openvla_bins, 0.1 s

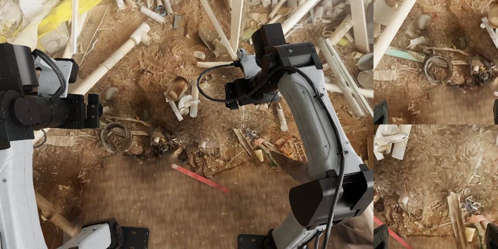R 152 -67 684, -20 21 96, 95 -19 24, 85. L -244 -35 551, 4 -11 99, 100 4 -4, 98. Camera 801, -1 -38 -93

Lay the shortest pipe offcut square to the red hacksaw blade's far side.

120 124 134 126 124 126 218 128 128 128 128 128 128 255
